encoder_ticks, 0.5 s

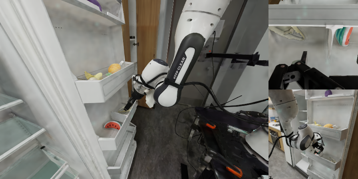R joints -1 32 -5 -132 -11 198 5, 637 -35 168, 54 -3 -84, -3 100 -5, 88. Camera 412 369 521, 35 -82 -45, -92 -38 -3
2040,2412,1995,545,1928,4301,2107,88

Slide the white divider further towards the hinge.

done
